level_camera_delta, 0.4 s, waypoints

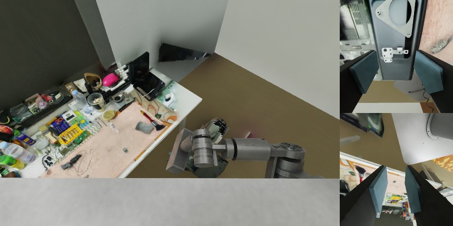R 12 690 233, -29 95 9, -31 -1 -95, 25. L -531 808 -29, 3 100 -2, 70 0 72, 54. Base. Camera 875, 1 83 56, 100 -1 0

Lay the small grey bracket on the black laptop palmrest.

R500500500500500500501 L501481500500500500488 B500500500
